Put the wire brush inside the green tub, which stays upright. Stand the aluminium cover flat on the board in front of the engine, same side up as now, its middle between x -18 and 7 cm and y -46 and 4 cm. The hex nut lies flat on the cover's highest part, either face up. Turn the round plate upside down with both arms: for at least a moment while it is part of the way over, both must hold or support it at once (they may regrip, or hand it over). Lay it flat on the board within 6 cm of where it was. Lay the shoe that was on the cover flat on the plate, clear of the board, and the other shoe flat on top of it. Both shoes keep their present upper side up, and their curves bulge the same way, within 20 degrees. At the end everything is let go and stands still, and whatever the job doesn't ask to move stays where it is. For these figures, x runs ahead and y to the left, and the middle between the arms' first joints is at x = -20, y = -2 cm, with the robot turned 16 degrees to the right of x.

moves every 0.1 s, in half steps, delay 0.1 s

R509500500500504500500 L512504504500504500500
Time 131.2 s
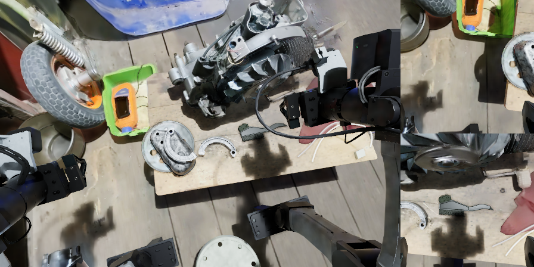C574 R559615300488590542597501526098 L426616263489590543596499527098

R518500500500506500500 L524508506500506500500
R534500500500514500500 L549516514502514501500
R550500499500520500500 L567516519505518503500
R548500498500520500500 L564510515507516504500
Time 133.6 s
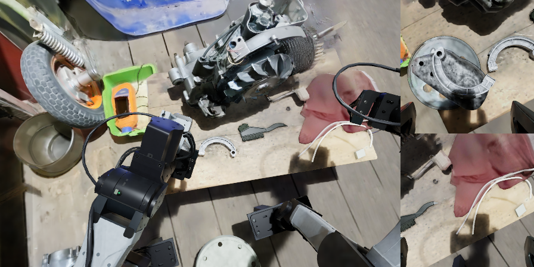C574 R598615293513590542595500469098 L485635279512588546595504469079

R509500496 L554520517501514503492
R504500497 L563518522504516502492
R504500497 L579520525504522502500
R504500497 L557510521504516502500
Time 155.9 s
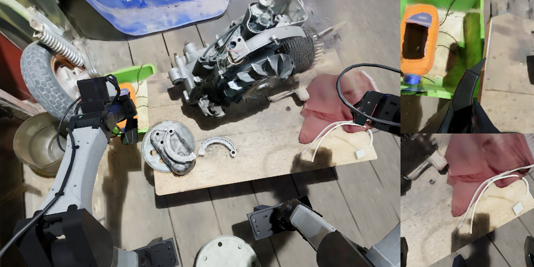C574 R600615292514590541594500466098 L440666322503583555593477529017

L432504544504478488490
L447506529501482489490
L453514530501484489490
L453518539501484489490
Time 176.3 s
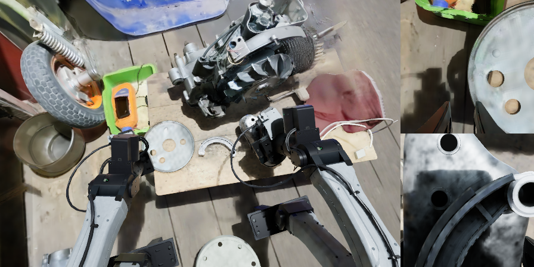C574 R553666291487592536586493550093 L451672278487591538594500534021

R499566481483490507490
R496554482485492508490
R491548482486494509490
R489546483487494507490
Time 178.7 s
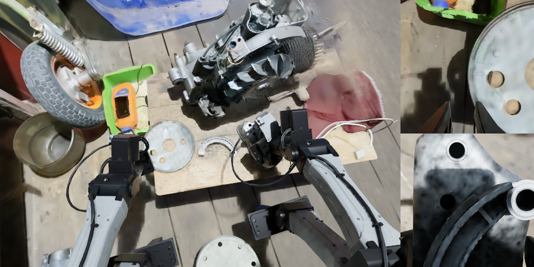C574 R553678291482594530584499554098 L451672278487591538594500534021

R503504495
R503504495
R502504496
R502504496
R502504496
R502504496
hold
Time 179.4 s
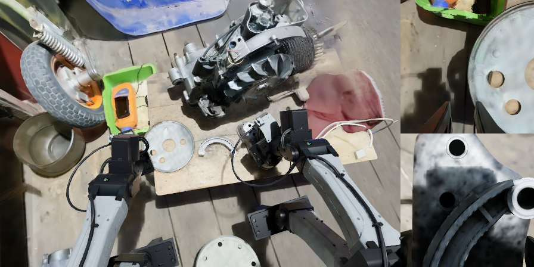C574 R553678291482594529584499555098 L451672278487591538594500534021

hold
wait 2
R500488509 L499516502
R498478517 L499530506
R498446521 L498538504
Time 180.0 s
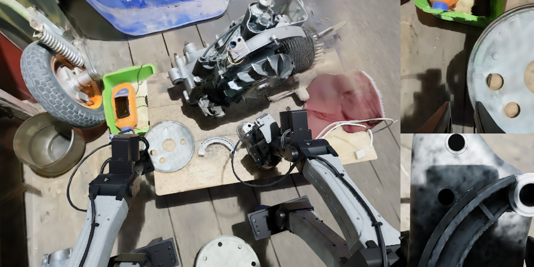C574 R553679290482595527584501555098 L451673279487591539594499534021

R498416526507500499500 L497536501
R497408532513500500500 L498526504
R492398532519502503460 L498522504
R487394525517502502460 L497522505
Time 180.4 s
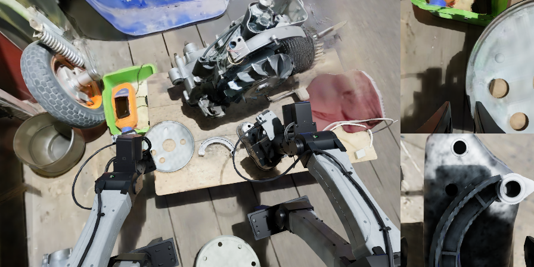C574 R553671289482596522584503554087 L451679280487591539594499534021

R484386523518502505476 L497522505
R487408525518502505493 L496518503
R468418517518506509500 L496514503
R448424505517508515500 L495514504
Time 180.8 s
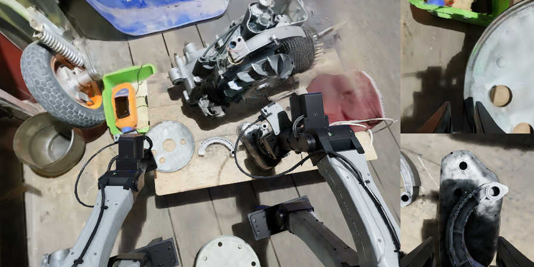C574 R553660290482595525585502553052 L451682281487591539594500534021

R433416499517510520500 L497518505
R451428504516512517500 L496514503
R443438502516514522500 L497512501
R432448496515516524500 L496510503
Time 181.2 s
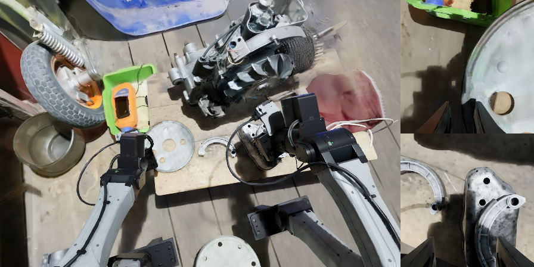C574 R544651288476593528585507552052 L451684282487591539594500534021

R416446492517518529500 L495512504
R438456497513518523500 L496512503
R445462494510522523500 L497510501
R437466492510522523500 L497506501
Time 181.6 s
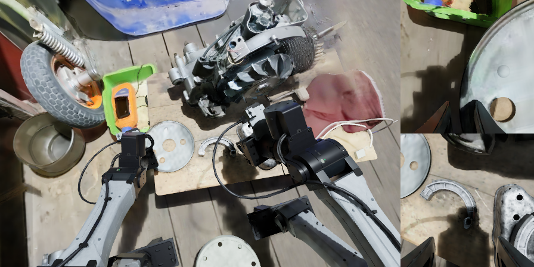C574 R531646285465587534585515550052 L451685283487591539594500534021

R428462487511524526500 L496508503
R449470494509524521500 L497506501
R453470496509526521500 L497504501
R444468495510526523500 L496504498
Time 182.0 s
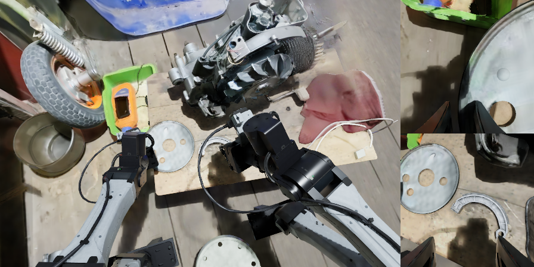C574 R520643282457582537585523547052 L451686283487591539594499534021

R430462491511526526500 L496504498
R453468496509524521500 L496504498
R454470498509526521500 L496504498
R444470500510528523500 L498504499
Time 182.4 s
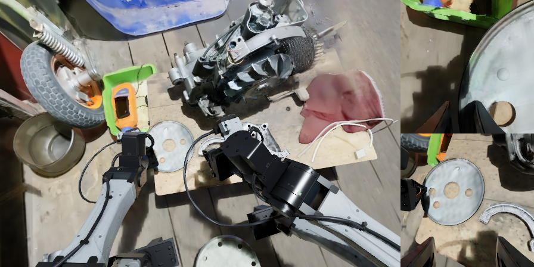C574 R509640278450576542584532543052 L451686283487591539594499534021

R430468495511526526500 L498504499
R454474501508526520500 L498504499
R454472501508526520500 L498504499
R444462500511526526500 L498504499
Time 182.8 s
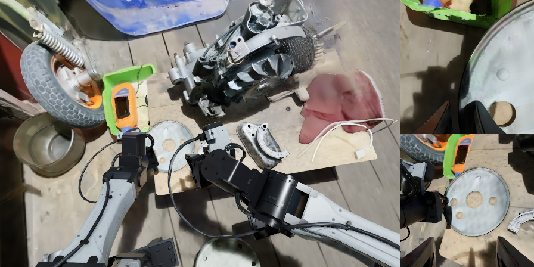C574 R497638275445569548583540538052 L451686283487591539594500533021

R437460496511524526500 L498504499
R452460502510524523500 L498504499499500497479
R461456507511524522500 L499504497498500499479
R476450512510520519500 L497504494
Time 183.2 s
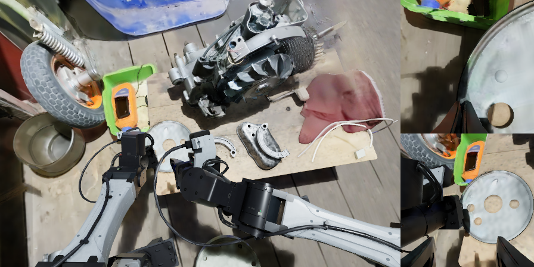C574 R488638272443563552582546534052 L451686284488591540594498533005

R485452515510516516500 L498504495
R492450516510512514500 L498504495
R491452513509510514500 L498504495
R490454511510508512500 L498502495
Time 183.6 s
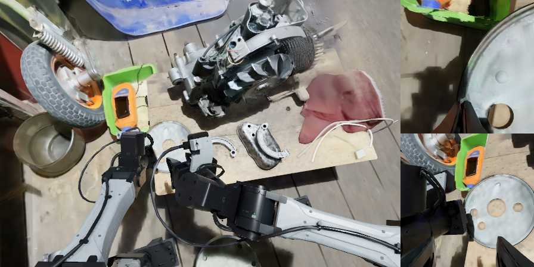C574 R487637272444562555582548531052 L451686284488591540594498533005

R490454511510506512500 L498504495
R494466508506504510500 L498494499
R499480506504504505500 L498484499
R499490502 L499468502
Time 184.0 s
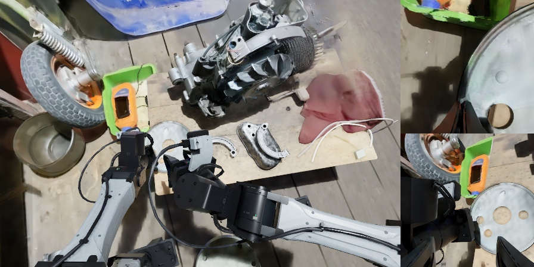C574 R485633273443557559581550530052 L451686284488591539594499533005

R500492500 L499456506
L500452513507500499496
L501444523513500500496
L501436528516500499496
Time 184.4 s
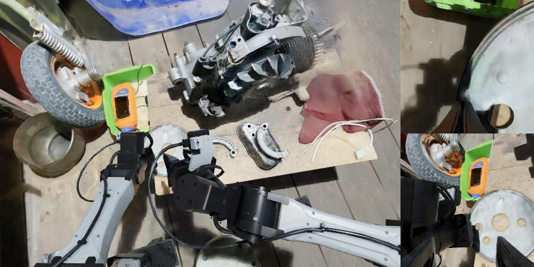C574 R485632274443556560581550530052 L450686281487594532594501533005

L501432532519500499496
L501428537521500499496
L502428539523500499496
L503426542525500500496
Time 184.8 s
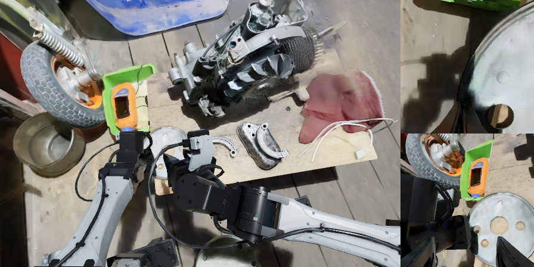C574 R485632274443556560581550530052 L450685279487595528594503533005

L504420545528500499496
L504416549528500499496
L503418551528500499496
L504420554530500498496
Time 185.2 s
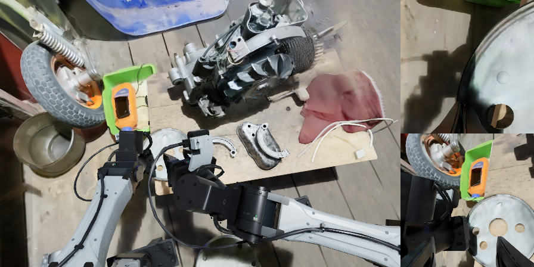C574 R485632274443556560581550530052 L450684278487596526594504533005

L503426551530500498496
L505428547530498498496
L505428547530498498496
L505428547530498498496
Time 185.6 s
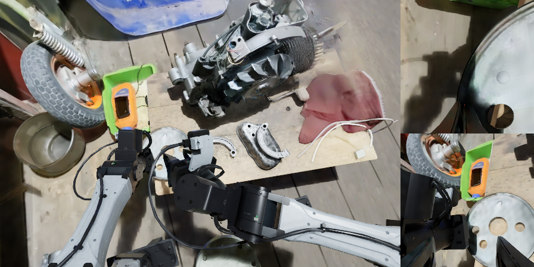C574 R485632274443556560581551530052 L450683279487595527595504532005

L505438543526498498496
L505458530519498499496
L503482515510498498496
L504496505
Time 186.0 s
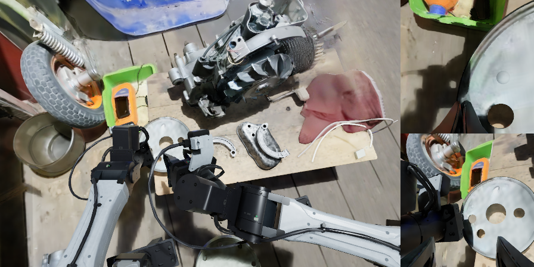C574 R485632274443556560581551530052 L450675284487592537594500533005

hold
hold
hold
hold
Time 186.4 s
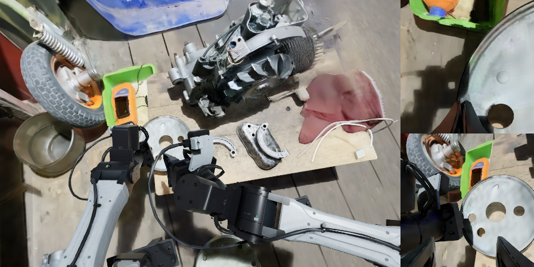C574 R485632274443556560581551530052 L450674284487591538594499534005

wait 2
L502500501500502496496
L502498501502502492496
L503496504506502480496
L505496507510504467496
L506498505511504456496
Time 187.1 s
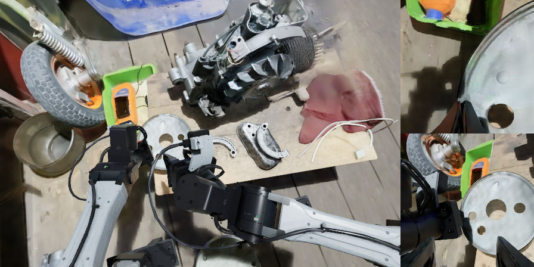C574 R485632274443556560581551530052 L450674285489591540594496534005

L514504498510508451496
L524510492509512448496
L530514491509514444496
L532514490510514442496
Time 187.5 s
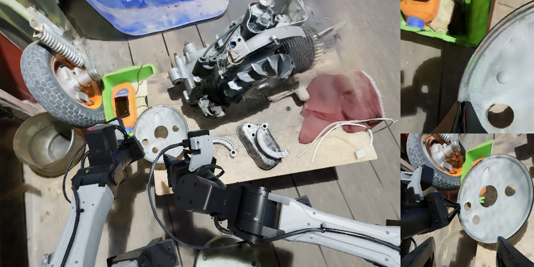C574 R485632274443556560581551530052 L448670289508586551590471534005

L532512490510514442496
L536514487509514439496
L536518487507514438496
L537522485505514435496
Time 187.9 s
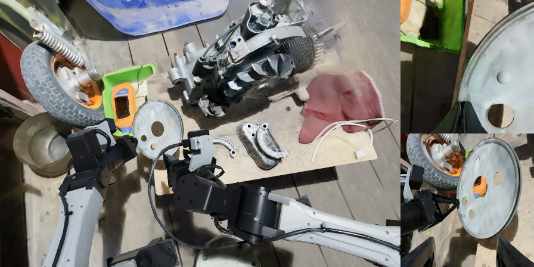C574 R485632274443556560581551530052 L449668292528575560581448527005

L538524484503514434496
L539520482505514435496
L539518482504514437496
R495506506 L539518477500514444496
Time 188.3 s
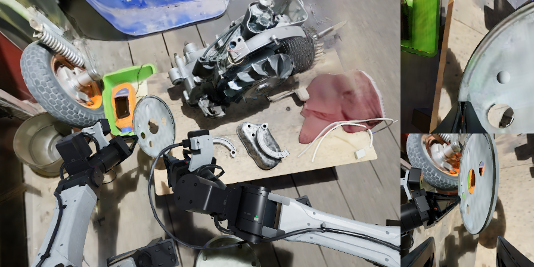C574 R485632274443556560581551530052 L450668294545561565567429520005

R488512514 L535518476497512453496
R477526526 L532520474493510465496
R472542533 L525520473491508473496
R482546531498500490500 L521524473491508477496
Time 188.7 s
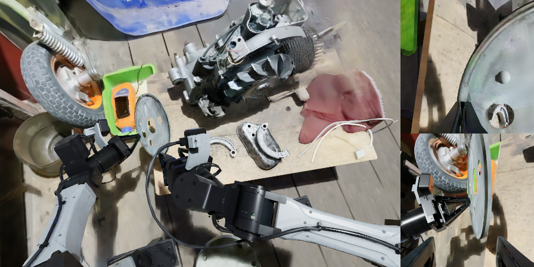C574 R482631275440553560578554531052 L452667295555552566557419515005

R486544527498498490500 L518526473492508480496
R489538526499498493500 L517528475491506482496
R490542524500500491500 L515522481492506485496
R493544521499500488500 L510508489497504492496
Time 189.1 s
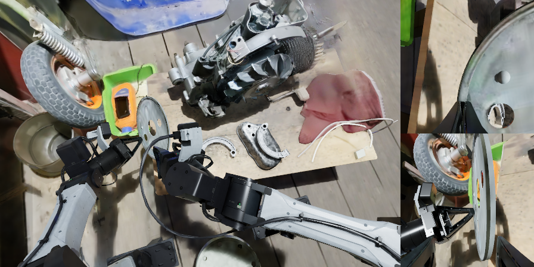C574 R478634279439553559578555531052 L453669292559550563552417517005

R496544521499500488500 L507500495500504496496
R496542521499500488500 L505500496
R497540519498500490500
R497540519498500490500
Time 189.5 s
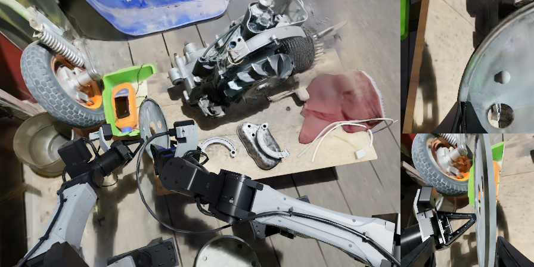C574 R476636281439553559578554531052 L454669292562548562550415517005

R500536518498500490500
R502534514498500490500
R503530511500500491500
R506526510500502491500
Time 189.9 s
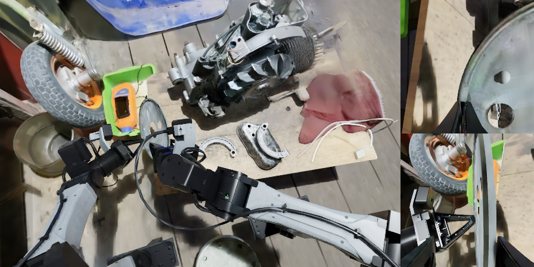C574 R475638282439554559578554531052 L454670291562548562550415517005

R506528510500502491500
R507528508498502490500
R509528509498502490500
R507524508500502491500
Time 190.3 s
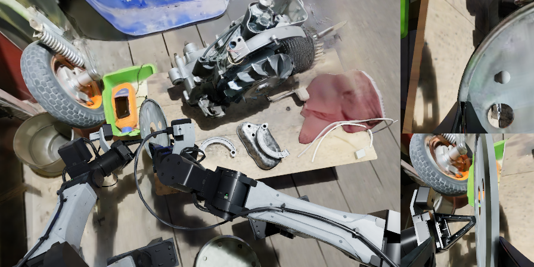C574 R475638282440554559578554531052 L454670291562548562550415517005

R508518506499500493500
R505514503
R506510501
R504508497
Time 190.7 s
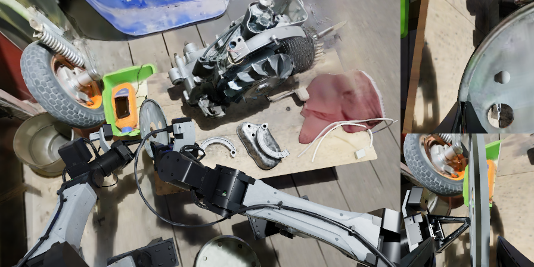C574 R475640283441555559580552531052 L455670291562548562550415517005

R501506498
hold
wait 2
R504504500
R510506503
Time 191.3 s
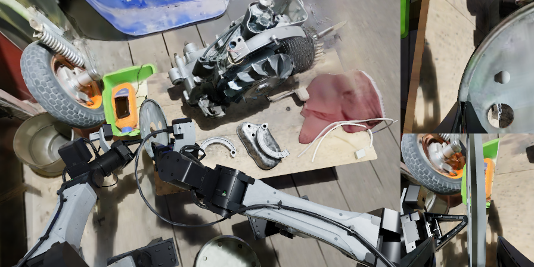C574 R476641283442556559580551531052 L454670291562549562550415517005

R508504502502500501460
R504494502503500504460
R499486502502500505470
R499484502502500505487
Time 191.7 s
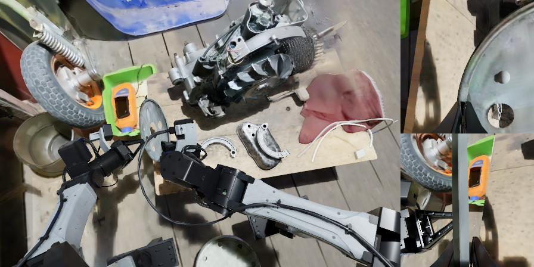C574 R477643283443558558581550530010 L454670291562549562550415517005

R501484503503502504492
R501484503503502504493
R501484503503502504493
R501484503
R501484503
R501486503
R501486503
R501486503
R501486503
R499486502
R499488502
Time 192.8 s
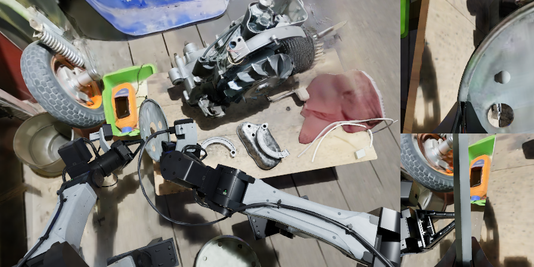C574 R477643283442558558581550530008 L454670291562548562550415517005

R499488502 L499500502500498500516
R499488502 L499500502500498500516
R499490502 L497502501500498500512
R496494500
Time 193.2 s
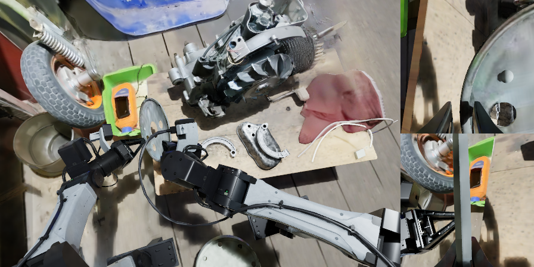C574 R478642283443557559581550530008 L455669291562548562549414517019

R496496500
R494496499
R494496499 L489498494
R496496500 L482492491
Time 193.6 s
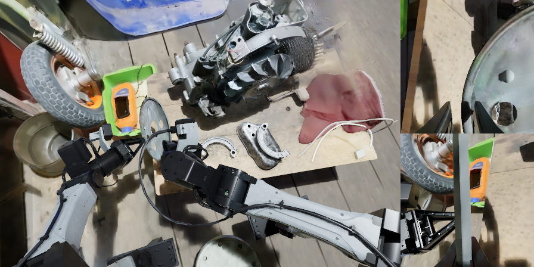C574 R478642283443557559581550530008 L454669291562548562549414517020

R496496500 L465480482500502504500
R496496500 L450462479504504509500
R496498500503496499493 L441446471511508522500
R496498500504494497493 L443442461516512533500
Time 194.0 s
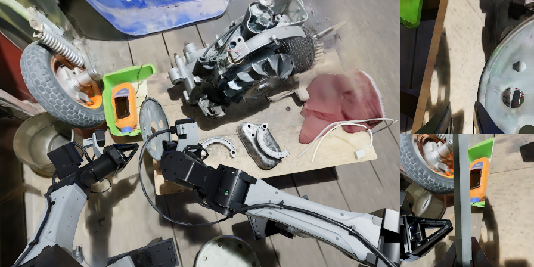C574 R478642283443557559581550530008 L449669286562552559546415527020

R496500500503494495493 L454446467519514537500
R496504498506490488493 L451454463518516543500
R496508498510486480493 L447460454511516544500
R498516499510484476493 L444464451509514548500
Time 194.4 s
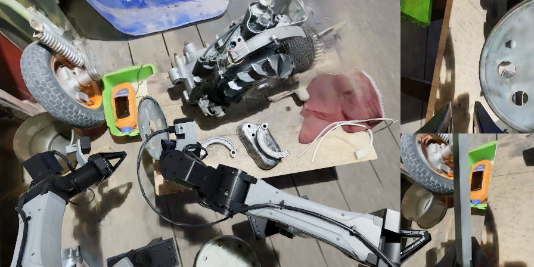C574 R477641284442556559581549533008 L442663278559557557554419524020

R500522500513482471493 L442462452510516550500
R498524499514478469493 L441462444507516551500
R498526499515478467493 L443466445506516548500
R498528499515478467493 L442466443504518549500
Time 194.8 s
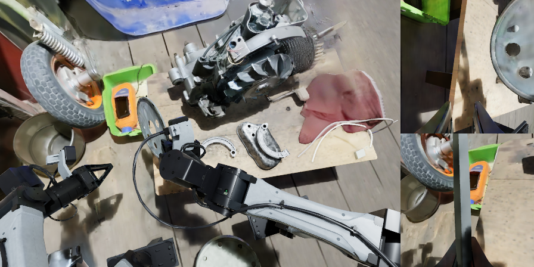C574 R477641284444558559583537542008 L434657268551566555567429522020

R497528501514478464493 L444466439502518548500
R497528501513480466493 L446466440500518547500
R497528501517476464493 L445466437500518547500
R500528500519474460493 L445466433497518548500
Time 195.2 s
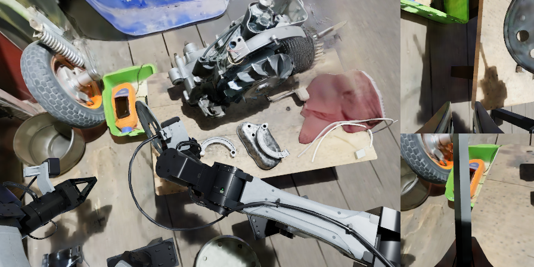C574 R477642284446561558582522553008 L426652259541574553580443519020

R500526500515480467493 L459474449498516539500
R501526503516480465493 L469478464497516532500
R501526503519478460493 L477482470496512525500
R503528504523474456493 L482486477497510519500
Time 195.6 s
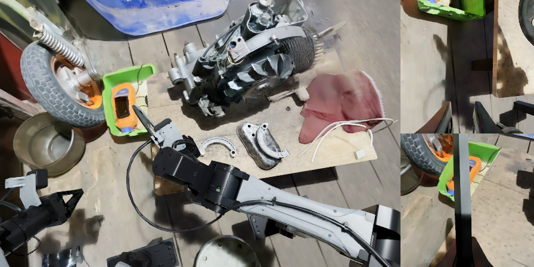C574 R477643284449564558578506562008 L419649252531580551588455516020

R503530504524472454493 L491488486497508514500
R502530501525470452493 L497488492499506511500
R500530500525470452493 L497488494500504509500
R500530500525470452493 L498488495500504509500
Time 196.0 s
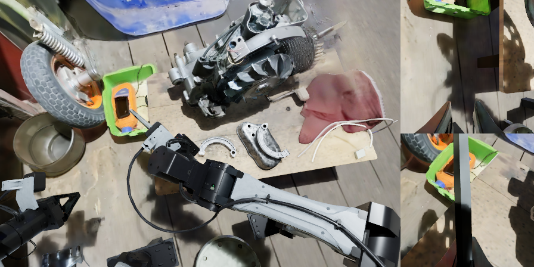C574 R477645285454566559568484571008 L418649250529582550590459514020

R502530501525470452493 L498488495499504506500
R502530501524472449493 L498490495499502506500
R502530501524472449493 L497494496
R502528501526472450493
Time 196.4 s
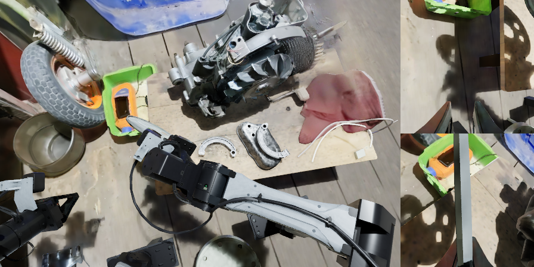C574 R476647285459568560552463577008 L418648249528583549591461513020

R504528500526470450493
R506528501526470450493
R505530503526472450493
R505530503524472449493
